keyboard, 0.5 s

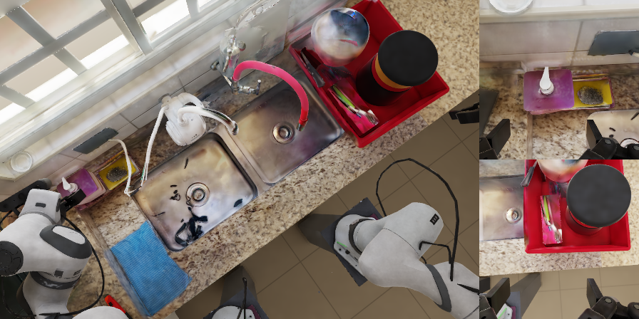R 563 752 254, -13 97 22, 86 0 51, 88. L -512 936 24, -20 92 34, 85 -1 53, 88. Camera 1214, 0 99 16, 100 0 0

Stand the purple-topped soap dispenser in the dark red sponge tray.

L> w1 x1
